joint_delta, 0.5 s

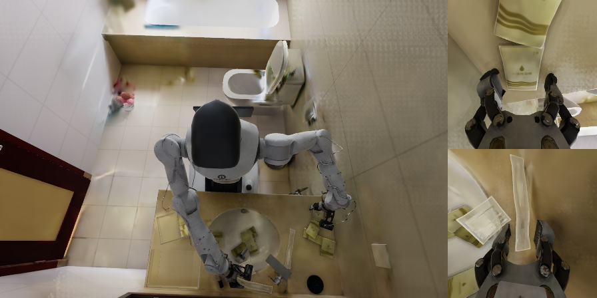R joints -33 -99 45 -31 -100 -32 13, 585 120 25, 43 61 -66, 90 -24 37, 51. L joints 125 -36 -119 -90 37 -34 -61, 201 586 11, 13 -4 -99, -27 -96 0, 86. Camera 387 19 1372, -39 -1 -92, -3 100 0

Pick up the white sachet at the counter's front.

R513504453512544515495499 L495500506503504500504499
